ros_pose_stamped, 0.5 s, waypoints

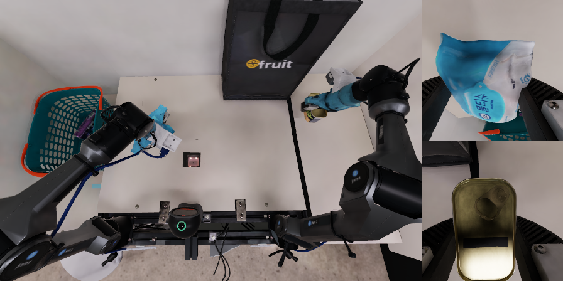R 405 -423 252, 25 4 -97, -4 -100 -5, 53. L 322 153 257, 25 13 -96, -84 52 -15, 75. Camera 112 -43 812, 30 0 -95, -1 -100 0
right_pose: {position: {x: 0.4050, y: -0.4230, z: 0.2522}, orientation: {x: -0.992, y: 0.024, z: -0.125, w: 0.023}}
right_gripper: {position: 0.0527}
left_pose: {position: {x: 0.3217, y: 0.1530, z: 0.2567}, orientation: {x: -0.488, y: 0.861, z: -0.005, w: 0.145}}
left_gripper: {position: 0.0752}

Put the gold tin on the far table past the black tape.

right_pose: {position: {x: 0.4376, y: -0.5028, z: 0.2342}, orientation: {x: -0.982, y: 0.131, z: -0.136, w: -0.010}}
right_gripper: {position: 0.0115}
left_pose: {position: {x: 0.3241, y: 0.0775, z: 0.2280}, orientation: {x: -0.368, y: 0.916, z: -0.003, w: 0.158}}
left_gripper: {position: 0.0350}
